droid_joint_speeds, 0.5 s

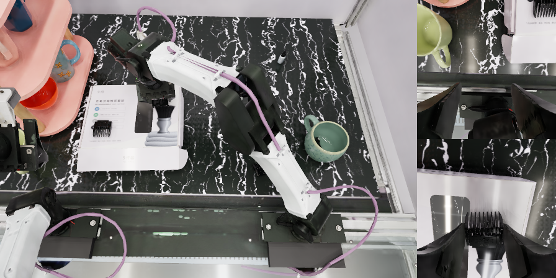R joints 51 136 123 -57 19 40, 348 80 83, 46 5 -89, 14 -99 2, 46. L joints 23 32 48 -73 11 18, 119 333 177, 57 3 -82, 3 -100 -2, 64. Camera -103 -67 724, 45 0 -90, 2 -100 1

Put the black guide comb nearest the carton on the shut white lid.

[0.00, 0.05, 0.02, 0.03, 0.00, 0.00, 1.00, 0.00, 0.00, 0.00, 0.00, 0.00, 0.00, 0.25]
